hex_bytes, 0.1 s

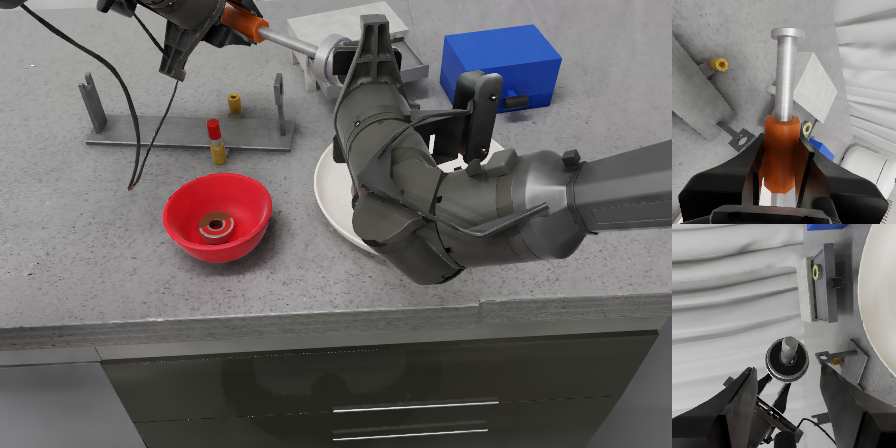R 11 319 485, -15 16 98, -4 98 -17, 53. L -106 333 618, 43 70 56, 43 -71 56, 24. Camera 480, -2 72 69, 100 2 0

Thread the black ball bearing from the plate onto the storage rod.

81981F7CA7E379F73D75E8557F07F37FD81D7E2FFF
